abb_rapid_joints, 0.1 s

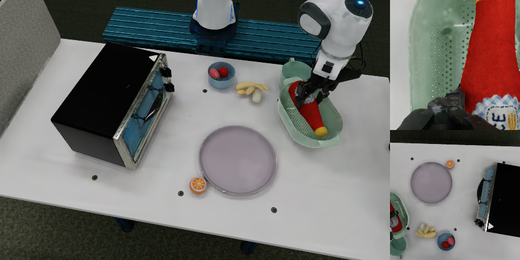R joints 29 24 14 -124 -8 147 24, 411 387 99, 1 0 -100, 42 -91 0, 57. Camera 1101 99 918, -54 -9 -84, -16 99 -1
MoveAbsJ [28.8,24.1,13.9,-124.0,-7.9,146.7,23.6], vmax, fine, tool0;
g_MoveTo 57.5;

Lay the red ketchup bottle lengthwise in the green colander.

MoveAbsJ [29.7,29.7,12.9,-121.1,-9.2,149.1,24.4], vmax, fine, tool0;
g_MoveTo 17.2;
